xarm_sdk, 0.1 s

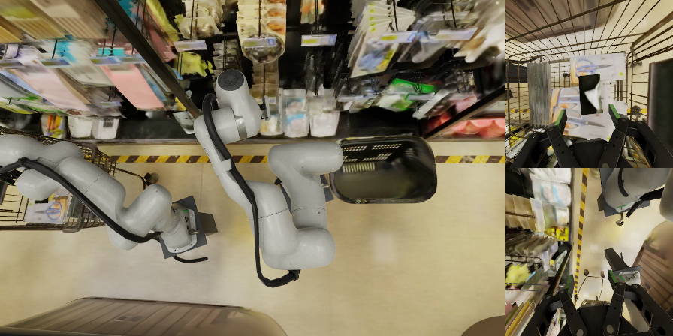R 199 -116 684, 1 11 -99, -99 10 0, 76. L 372 896 506, -37 -7 -93, 31 93 -19, 88. Camera -191 -152 1687, 22 3 -98, -32 -94 -10
right.set_servo_cartesian([199.1, -116.4, 683.7, -179.8, 6.6, -95.9])
right.set_gripper_position(733)
left.set_servo_cartesian([372.2, 896.3, 505.9, -168.3, -19.0, 158.0])
left.set_gripper_position(850)

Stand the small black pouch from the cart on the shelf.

right.set_servo_cartesian([198.9, -116.3, 683.6, -179.8, 6.6, -95.9])
right.set_gripper_position(731)
left.set_servo_cartesian([372.6, 901.6, 490.0, -168.9, -19.7, 159.2])
left.set_gripper_position(846)
